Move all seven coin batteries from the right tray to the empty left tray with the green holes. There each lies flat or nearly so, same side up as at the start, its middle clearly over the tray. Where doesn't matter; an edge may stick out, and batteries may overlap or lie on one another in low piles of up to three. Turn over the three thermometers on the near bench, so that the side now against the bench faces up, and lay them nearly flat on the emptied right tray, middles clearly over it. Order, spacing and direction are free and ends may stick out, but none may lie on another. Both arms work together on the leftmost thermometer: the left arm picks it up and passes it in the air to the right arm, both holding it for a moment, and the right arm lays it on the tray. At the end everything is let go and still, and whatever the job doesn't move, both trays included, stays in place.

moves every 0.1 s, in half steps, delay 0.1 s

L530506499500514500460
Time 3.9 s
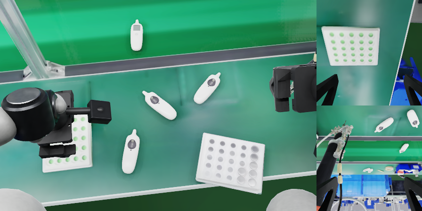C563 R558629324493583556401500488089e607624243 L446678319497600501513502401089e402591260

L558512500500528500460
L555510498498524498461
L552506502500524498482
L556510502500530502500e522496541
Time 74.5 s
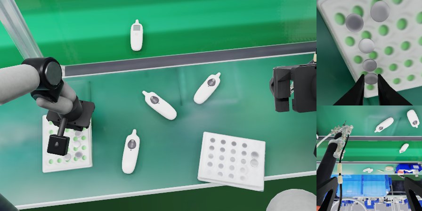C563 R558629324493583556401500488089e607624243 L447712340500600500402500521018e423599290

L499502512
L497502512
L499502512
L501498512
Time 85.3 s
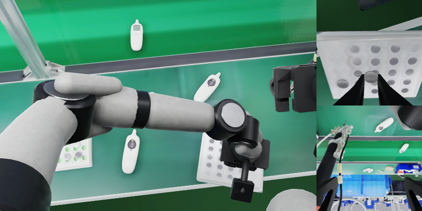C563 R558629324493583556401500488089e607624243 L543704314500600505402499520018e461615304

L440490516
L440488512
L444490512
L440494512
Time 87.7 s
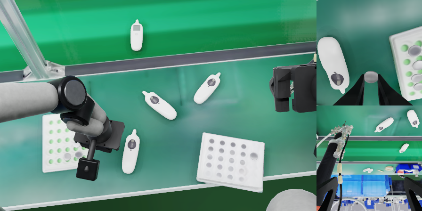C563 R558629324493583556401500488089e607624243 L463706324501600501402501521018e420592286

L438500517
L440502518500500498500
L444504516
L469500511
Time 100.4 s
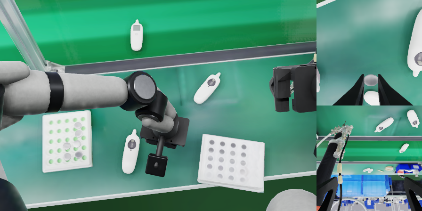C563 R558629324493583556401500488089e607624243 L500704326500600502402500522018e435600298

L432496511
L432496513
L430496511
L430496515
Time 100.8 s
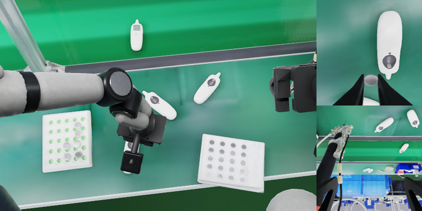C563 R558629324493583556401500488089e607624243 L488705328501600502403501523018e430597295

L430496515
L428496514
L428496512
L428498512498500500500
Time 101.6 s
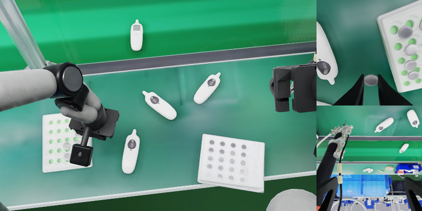C563 R558629324493583556401500488089e607624243 L459706332501600501403501524018e422593288

L434500515
L438502511
L463500506
L477508506
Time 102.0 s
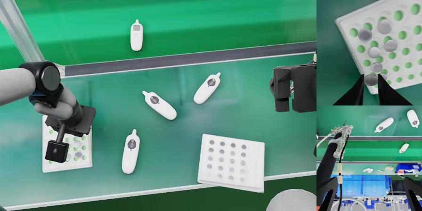C563 R558629324493583556401500488089e607624243 L447707334500600501403500523018e420593287

L481514508
L479516506
L487512505
L493506507
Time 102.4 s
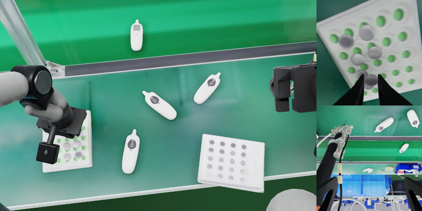C563 R558629324493583556401500488089e607624243 L442710334500600501403500523018e420595287

L495504510
L499502510
L501502510
L501502510
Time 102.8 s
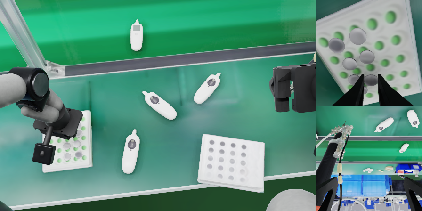C563 R558629324493583556401500488089e607624243 L440712334500600501403500523018e420597287

L499502510
L499502508
L501500506
L505496507
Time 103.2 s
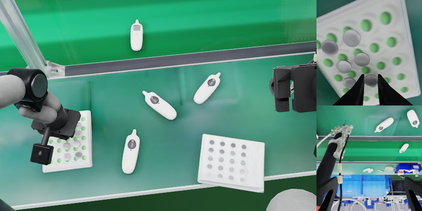C563 R558629324493583556401500488089e607624243 L439713334500600500403500523018e420597287

L507494507
L507494509
L507494509
L507494509
L506496505
L504498502
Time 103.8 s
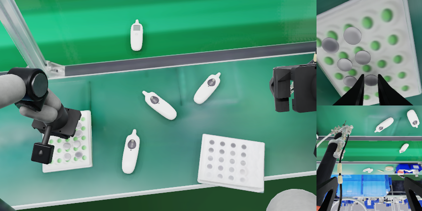C563 R558629324493583556401500488089e607624243 L439713335500600501403500523018e420598287

hold
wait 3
L500500500498500502540
L500500502498500502540
L498500502500500502531
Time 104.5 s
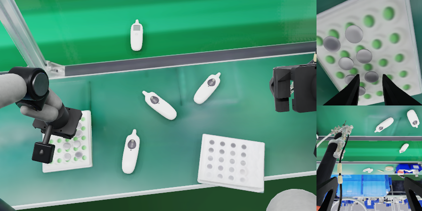C563 R558629324493583556401500488089e607624243 L440713336501600501403501524050e420598287

L494500497500498502512
L494500497
hold
hold
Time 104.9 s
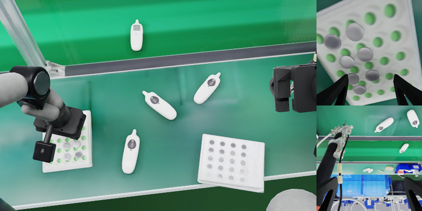C563 R558629324493583556401500488089e607624243 L440713336500600501403500524061e420597287

hold
L512468497
L525434497
L549444497500500498500
L561476496
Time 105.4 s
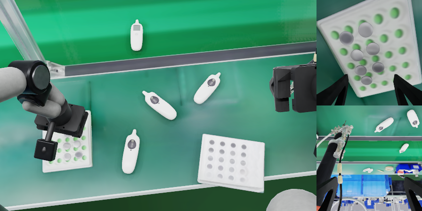C563 R558629324493583556401500488089e607624243 L444704336500600501402500522061e420593287

L564500487500498500500
L572502490
L577500490
L571502492
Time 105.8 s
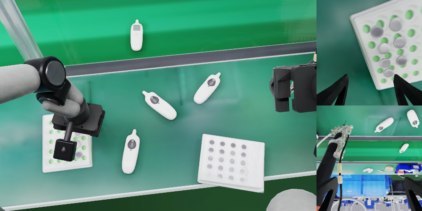C563 R558629324493583556401500488089e607624243 L457704333499600501402499520061e421592288

L572502490500500498500
L567502491
L568500489
L547502491
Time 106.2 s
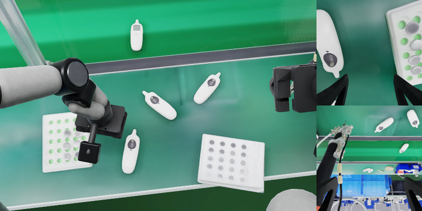C563 R558629324493583556401500488089e607624243 L469704332499600501402499520061e424593290

L535508494500500500500
L531512495
L533514493
L529510495498498498500
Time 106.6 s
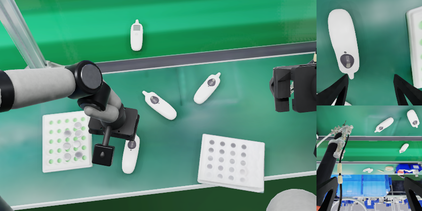C563 R558629324493583556401500488089e607624243 L475705331499600501402499520061e426595292

L523508496
L518508500
L516506502
L514506503
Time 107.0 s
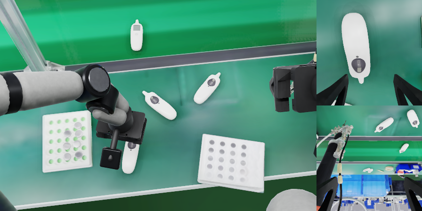C563 R558629324493583556401500488089e607624243 L478707330500600500402500519061e427597293

L514506503
L514506503
L512502503
L506500505
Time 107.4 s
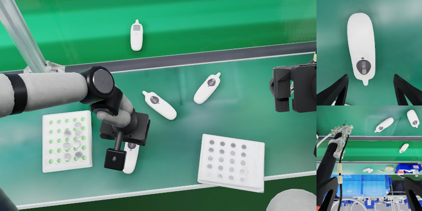C563 R558629324493583556401500488089e607624243 L480708329500600499402500519061e428598294

L503500506
L503500506
L504500504
L504500504
L504500502
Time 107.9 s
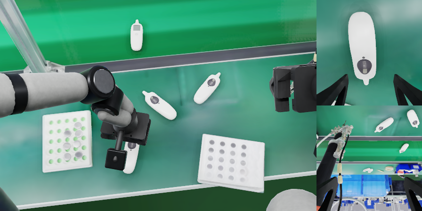C563 R558629324493583556401500488089e607624243 L480708330500600500402500519061e428598294

hold
hold
hold
L505512492502496500500
L510520485502494500500
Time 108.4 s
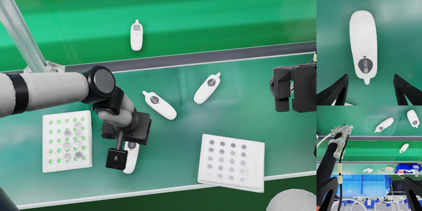C563 R558629324493583556401500488089e607624243 L481708331500600502401500517061e428599294

L511524475498496500500
L509514475
L506512485
L503514490
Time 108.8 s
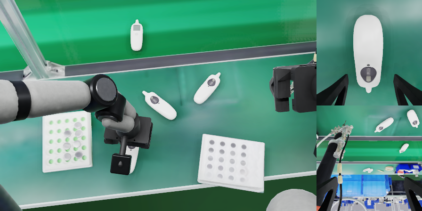C563 R558629324493583556401500488089e607624243 L482711329500600501401500514061e428601294

L503518492
L501516494
L496514498
L498514496
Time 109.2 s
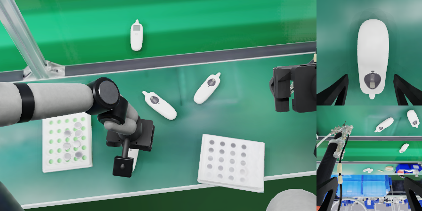C563 R558629324493583556401500488089e607624243 L482714328500600500401500514061e429603294

L501514494
L501512494
L500508496
L500504496
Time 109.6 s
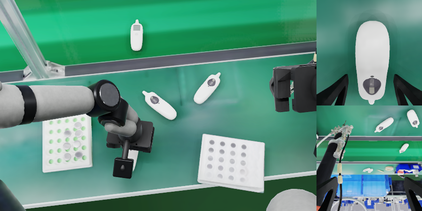C563 R558629324493583556401500488089e607624243 L482716328500600500401500514061e429604294

L500502496
L500502496
L500502496
hold
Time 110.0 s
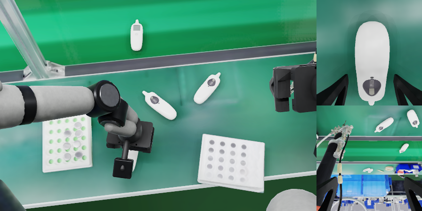C563 R558629324493583556401500488089e607624243 L482716327500600500401500515061e429604294

hold
hold
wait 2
R500500500500500500473 L500500500500500500463
R500500500500500500473 L500500500500500500463
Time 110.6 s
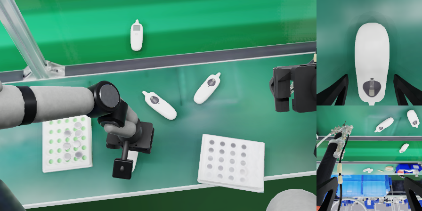C563 R558629324493583556401500488076e607624243 L482716327500600500401500515048e429604294

R500500500500500500487 L500500500500500500477
L500500500500500500489
L500500500500500500489
L502500500500500500489
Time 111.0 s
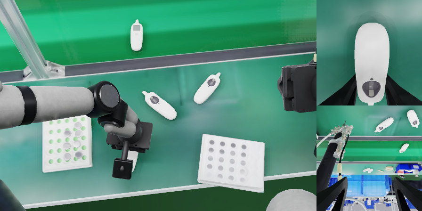C563 R558629324493583556401500488062e607625243 L482716327500600500401500515036e429603294

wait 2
R491526493493500513500 L498470500499498494490
R481554486485498527500 L496440500497496490490
R485548488486498521500 L492446503499496492490
R485546486486500521500 L491462509498492484490
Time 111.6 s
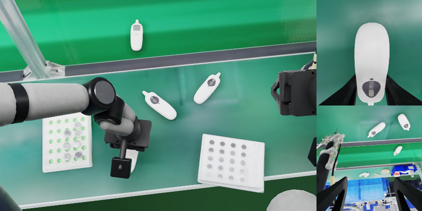C563 R556636323483585549402487488062e606628240 L482709328504600501401504514036e426600292

R478558484483498528500 L496468502493490471490
R485548486488500521500 L490478497492492481490
R485542488488498521500 L488478501494492481490
R477556486485496529500 L496470500491490469490
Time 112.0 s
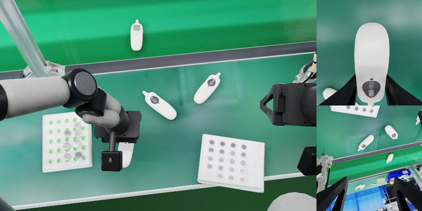C563 R552645321468585541405470489062e604632237 L481704327521598497403521509036e422597289

R487544489488498519500 L490476503494492479490
R483538488488500521500 L482480498494492481490
R469548487483498530500e480542496 L488472501491490471490
R463558486478498534500e478548498 L481468506489486467490
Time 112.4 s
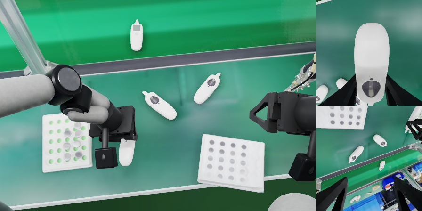C563 R547657318451582529413451493062e602637235 L482698327541591493409541502036e418596286

R460544494484498533500 L475470505489486469490
R456536499484498533500 L482470500489486467490
R452536501482498532500 L484470502491486467490
R447526506482498532500 L480470502491488467490
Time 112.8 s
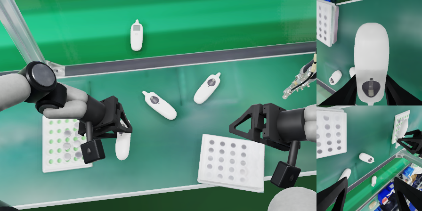C563 R537666315432572517427432499062e599644236 L479691328562578493422562490036e414598282

R445522510480500534500 L480468502489488467490
R440516514480500534500e481532530 L484470502489488467490
R436512517482500532500e474538533 L486470502491488467490e476536475
R462502516492500519500 L490484499494492481490e476534475
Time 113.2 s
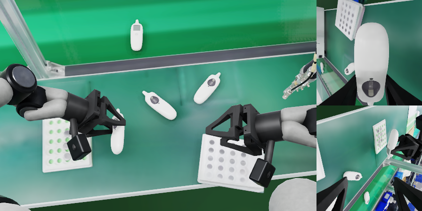C563 R523671316416555505446416510062e596649241 L476683331580560495440578481036e412601280

R464500518492500519500 L493492489492492481490
R444504518485500529500 L501484488489492473490
R456506513488500521500 L500484500494494479490
R460502518490502519500 L498488504494492479490e488540483
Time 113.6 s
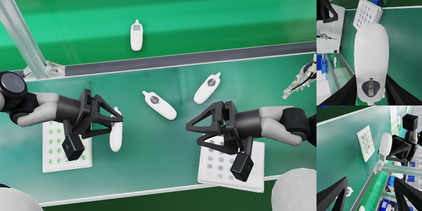C563 R514673317409542500459410517062e592654246 L476681329588547496453585475036e409608276

R444502520487500527500 L502482502491490471490e486554478
R455504511490500521500 L501496488490494481490
R458502516490500521500 L508500485490496479490
R442498518487500529500 L514482500493492469490
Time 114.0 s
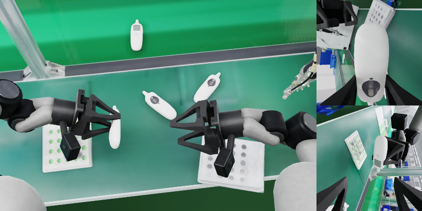C563 R505673321404527497473407525062e586659250 L476679329594533499469590469036e408615273

R451504507490498521500e454530515 L510486505494492477490e496548479
R457498507490500521500 L515500490490494479490
R451498507487498523500 L519500488491496475490
R450498501487498523500 L514492500494494477490
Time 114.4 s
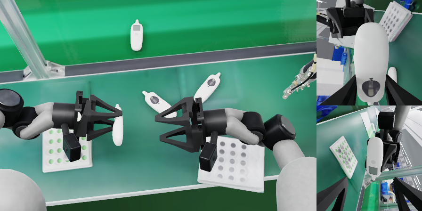C563 R494675322401510494488407535062e578664253 L478678330598517504485592464036e408623271

R464494502494500515500 L520494500496496483490
R469494505497500510500 L522494500497498488490e506536485
R468494499497498508500 L522490504499498490490e506538485
R476498499497500506500 L521498496497500494490
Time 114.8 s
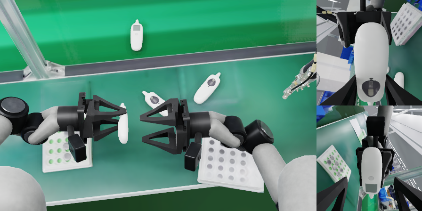C563 R488674321400502493495408539062e572667255 L481676332599509508495593463036e409630269

R482498502497500506500 L517502492497500494490
R484498500 L512496497
R486500499 L512494499e506528485
R486498500500500504500 L510494501498500496490e508534481
